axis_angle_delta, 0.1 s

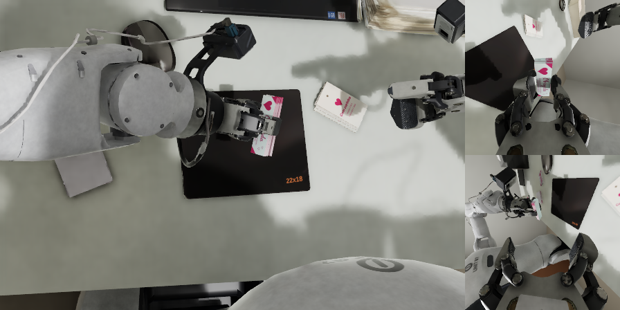R 339 -177 210, 0 87 -50, 1 -50 -87, 114. L 320 -12 150, 1 -83 -57, -34 -53 77, 26. Camera 152 198 873, 16 -21 -96, -4 -98 21

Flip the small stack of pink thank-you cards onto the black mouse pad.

right position: 0.0 0.0 0.0; rotation: -0.81 0.12 -0.57 0.2; gripper: 11.4
left position: -0.8 -1.2 -1.0; rotation: 0.44 0.72 0.54 17.8; gripper: 0.0
